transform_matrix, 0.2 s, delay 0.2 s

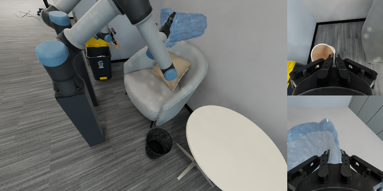R 675 -115 1069, 67 53 52, -23 -52 82, 32. L 449 638 595, 50 20 -84, 11 -98 -16, 5. Camera 161 -823 1242, 33 59 -74, 92 -38 11
right matrix: -0.707 -0.226 0.670 0.675 0.668 -0.524 0.528 -0.115 0.232 0.821 0.522 1.069; gripper: 0.032
left matrix: 0.857 0.108 0.503 0.449 0.008 -0.980 0.197 0.638 0.515 -0.164 -0.841 0.595; gripper: 0.005

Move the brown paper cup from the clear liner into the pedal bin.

right gripper: 0.000
left matrix: 0.891 0.302 0.340 0.315 0.264 -0.952 0.155 0.708 0.371 -0.049 -0.928 0.524; gripper: 0.000
